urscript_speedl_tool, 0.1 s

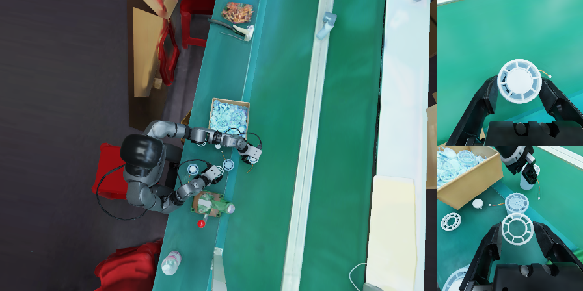R 1 1356 161, 59 65 48, 63 0 -78, 51. L 179 1408 233, 53 78 -33, -50 -3 -87, 59. Camera 1432, 0 98 21, 100 0 0

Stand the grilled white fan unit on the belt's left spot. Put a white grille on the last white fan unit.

speedl(in_tool([0.000, 0.000, 0.000, 0.00, 0.00, 0.00]), a=5) # right
rq_move(120) # right
speedl(in_tool([0.006, 0.007, 0.001, 0.00, 0.00, 0.00]), a=5) # left
rq_move(11) # left
